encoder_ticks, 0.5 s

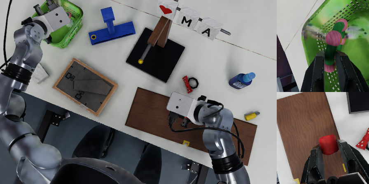R joints -45 -62 31 -16 10 31 71, 272 -109 74, 10 50 -86, 99 2 12, 24. L joints -46 67 -28 22 -3 35 -37, 390 354 81, 68 17 -71, -47 -64 -61, 14. Camera 133 -37 833, 18 7 -98, 37 -93 0
1541,1345,2404,1871,2161,2398,2853,24,1520,2812,1734,2294,2019,2450,1630,14

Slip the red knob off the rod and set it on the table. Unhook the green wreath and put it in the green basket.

1570,1383,2447,1935,2150,2375,2840,13,1524,2814,1737,2304,2018,2443,1633,0
